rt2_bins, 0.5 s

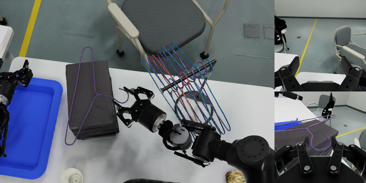R 419 133 253, 49 82 -28, 87 -49 11, 56. L 484 518 272, 95 9 -29, 9 -100 0, 87. Camera 78 22 1250, 34 6 -94, 16 -99 0

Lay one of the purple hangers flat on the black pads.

0 127 124 111 138 130 125 144 128 128 128 128 128 128 0
